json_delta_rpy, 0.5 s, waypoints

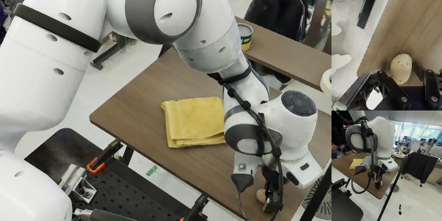R 514 -210 11, 0 0 -100, 86 51 0, 60. Camera -90 -388 943, 52 44 -73, 65 -76 0

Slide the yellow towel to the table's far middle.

{"arm": {"position": {"x": 3.0, "y": 13.3, "z": 66.7}, "rotation": {"roll": -0.1, "pitch": 0.2, "yaw": 1.8}, "grip": 0.68}}
